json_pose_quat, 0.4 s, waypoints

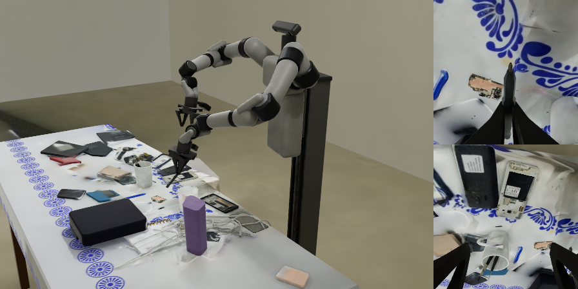R 360 -201 231, 18 6 -98, -38 93 -1, 74. L 463 2 109, 21 -6 -98, -71 68 -20, 6. Camera 928 1694 865, -33 -88 -34, -94 35 0
{"right": {"position": [0.360, -0.201, 0.231], "rotation": [0.096, -0.192, 0.977, 0.012], "gripper": 0.074}, "left": {"position": [0.463, 0.002, 0.109], "rotation": [0.088, -0.394, 0.912, -0.069], "gripper": 0.006}}

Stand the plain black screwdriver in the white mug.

{"right": {"gripper": 0.075}, "left": {"position": [0.489, -0.036, 0.136], "rotation": [-0.011, -0.564, 0.816, -0.125], "gripper": 0.000}}
